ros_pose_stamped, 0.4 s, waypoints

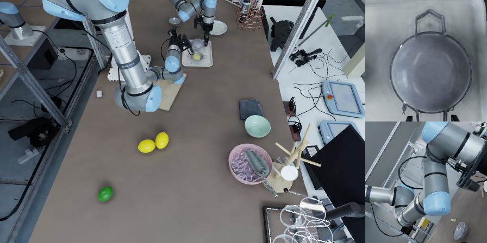R 316 81 236, 2 100 0, 51 -1 -86, 52. L 515 252 49, 0 1 -100, 2 100 1, 48. Camera 413 -1129 1003, -3 57 -82, 100 6 1
right_pose: {position: {x: 0.3163, y: 0.0806, z: 0.2360}, orientation: {x: -0.683, y: -0.178, z: -0.195, w: 0.681}}
right_gripper: {position: 0.0519}
left_pose: {position: {x: 0.5153, y: 0.2520, z: 0.0494}, orientation: {x: 0.012, y: 1.000, z: 0.003, w: 0.000}}
left_gripper: {position: 0.0478}

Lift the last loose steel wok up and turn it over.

right_pose: {position: {x: 0.3162, y: 0.0807, z: 0.2360}, orientation: {x: -0.683, y: -0.178, z: -0.195, w: 0.681}}
right_gripper: {position: 0.0523}
left_pose: {position: {x: 0.4832, y: 0.2888, z: 0.1030}, orientation: {x: 0.078, y: 0.997, z: 0.003, w: 0.000}}
left_gripper: {position: 0.0479}
